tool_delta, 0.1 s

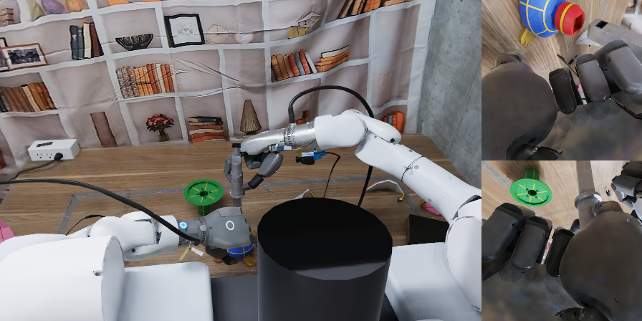R -4 594 711, -38 87 -32, 70 4 -71, 22, tips -30 -157 225, -30 -190 228, -7 -148 128, 12 -151 122, 32 -151 116. L 9 728 627, 16 88 44, 83 -36 42, 53, tips -47 138 233, -47 201 233, -12 147 136, 10 150 133, 29 151 125. Camera 813, 0 59 81, 100 0 0

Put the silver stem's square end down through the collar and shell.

R501501508500499500478t500501500i500500500 L500500500500500500503t500501500i500499500
